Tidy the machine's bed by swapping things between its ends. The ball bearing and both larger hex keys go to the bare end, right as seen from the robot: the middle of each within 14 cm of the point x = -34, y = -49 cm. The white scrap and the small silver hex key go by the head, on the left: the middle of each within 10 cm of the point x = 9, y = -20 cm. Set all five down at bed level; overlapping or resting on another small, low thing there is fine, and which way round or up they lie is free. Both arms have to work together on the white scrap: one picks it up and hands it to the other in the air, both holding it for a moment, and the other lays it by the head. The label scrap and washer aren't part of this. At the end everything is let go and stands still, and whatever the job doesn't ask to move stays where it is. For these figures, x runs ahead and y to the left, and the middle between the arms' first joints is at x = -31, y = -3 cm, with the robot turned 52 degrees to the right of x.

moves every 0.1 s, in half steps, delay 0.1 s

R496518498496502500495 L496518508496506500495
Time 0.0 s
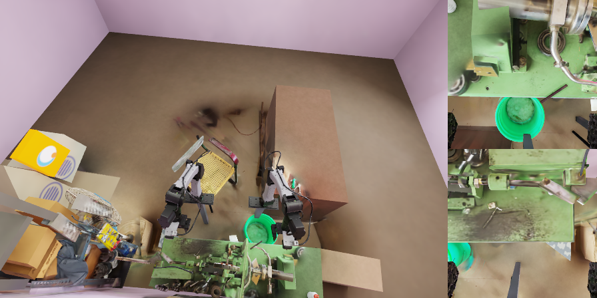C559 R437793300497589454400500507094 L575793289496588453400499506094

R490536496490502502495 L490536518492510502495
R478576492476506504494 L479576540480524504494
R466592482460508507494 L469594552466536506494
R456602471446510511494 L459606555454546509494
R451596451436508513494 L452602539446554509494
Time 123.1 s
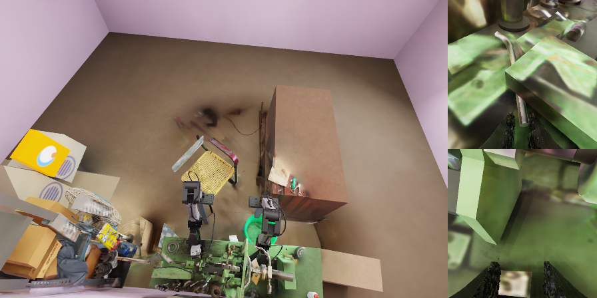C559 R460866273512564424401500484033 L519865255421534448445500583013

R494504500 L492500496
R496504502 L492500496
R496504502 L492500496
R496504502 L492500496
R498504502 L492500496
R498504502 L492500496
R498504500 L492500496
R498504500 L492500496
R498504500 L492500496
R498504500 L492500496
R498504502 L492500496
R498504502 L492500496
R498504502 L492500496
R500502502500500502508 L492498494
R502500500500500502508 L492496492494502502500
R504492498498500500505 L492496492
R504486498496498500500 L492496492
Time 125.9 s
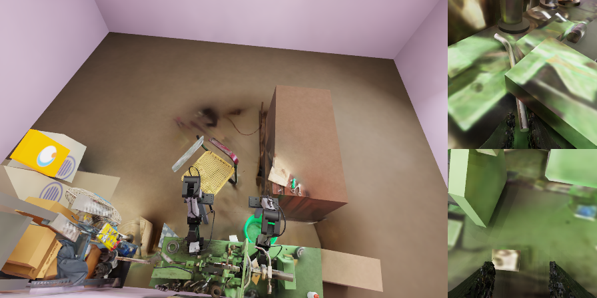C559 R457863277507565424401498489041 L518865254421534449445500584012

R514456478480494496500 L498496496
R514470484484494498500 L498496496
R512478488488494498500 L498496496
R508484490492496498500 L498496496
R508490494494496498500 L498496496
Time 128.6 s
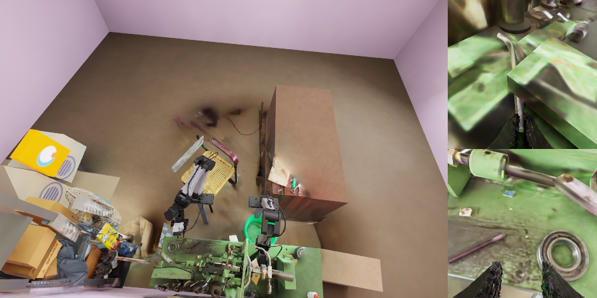C559 R432836302504566425401492488031 L518865254421534448445500583006

R499490604534466486500 L534504528506492500500
R521496578526468484500 L548502533508488500500
R529494558518474484500 L557500539510486500500
R536496536512480482500 L562500537512484500500
R534498522508486482500 L564498531512484500500
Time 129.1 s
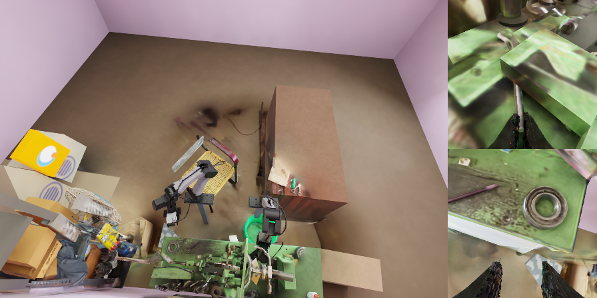C559 R424833316510577436403492476031 L522865259423534446443500582006

R530496514506492482500 L554498523512486500500
R526494510504496484500 L548498519510486500500
R522494508504498484500 L536500514510488498500
R522494508504500484500 L530500508508490498500
R518494506504500486500 L526498504508492500500
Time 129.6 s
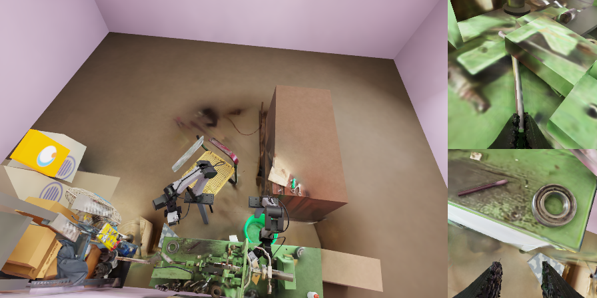C559 R426833318514577438405494471031 L527865263425535445440497580006

R516498508504500488500 L526500504508492500500
R512502506504500490500 L526500504508492500500
R508502504502500494500 L526500504508492500500
R506502502 L522500502506492498500
L518500502506494498500
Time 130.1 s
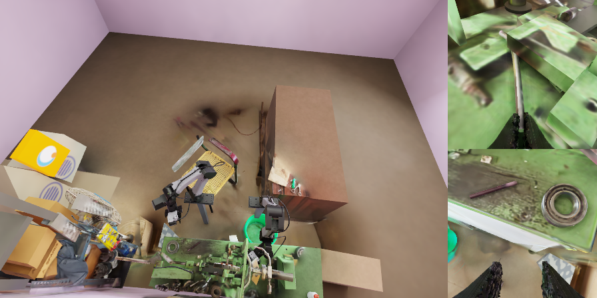C559 R428833318519577439404500471031 L528865264425536444439496579006

L514500500504494498500
L508500498
L504500498
L504500498
L504500498
